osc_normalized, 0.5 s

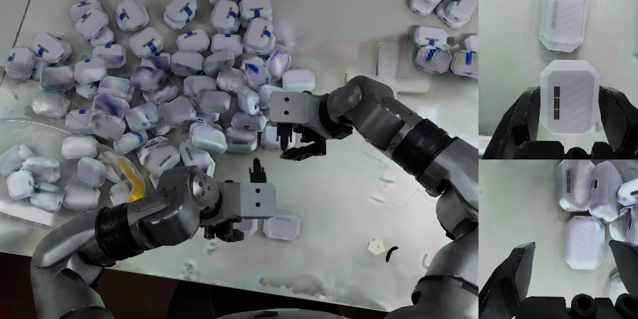R 316 -77 60, 6 50 -86, 99 -11 0, 61. L 186 6 47, -15 -40 -90, -99 12 11, 43. Camera 83 15 732, 28 -2 -96, -8 -100 0

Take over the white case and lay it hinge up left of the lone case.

[0.042, -0.006, -0.045, -0.126, 0.025, -0.007, -0.53, -0.002, 0.007, -0.049, 0.094, -0.088, -0.092, 1.00]
